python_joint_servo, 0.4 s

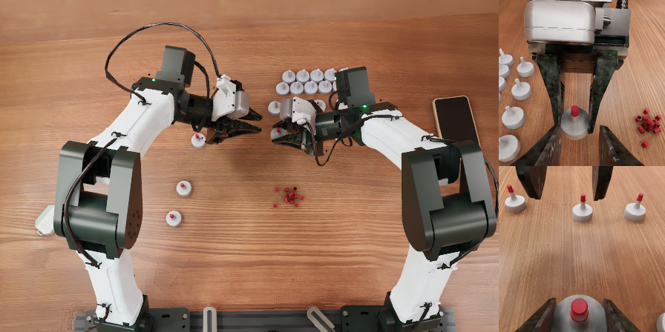R joints 11 117 68 -18 -56 -62, 382 -35 77, 8 87 -49, 100 -9 0, 32. L joints -12 119 81 -36 67 71, 379 13 139, -7 -91 -40, -100 7 1, 27. Camera 27 9 911, 32 2 -95, -1 -100 -3
right.servo_j([0.198, 2.038, 1.190, -0.308, -0.978, -1.077])
right.gripper.move(0.032)
left.servo_j([-0.205, 2.085, 1.421, -0.630, 1.164, 1.245])
left.gripper.move(0.027)

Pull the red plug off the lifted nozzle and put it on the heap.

right.servo_j([0.197, 2.042, 1.184, -0.316, -1.013, -1.081])
right.gripper.move(0.020)
left.servo_j([-0.206, 2.098, 1.419, -0.628, 1.154, 1.241])
left.gripper.move(0.026)
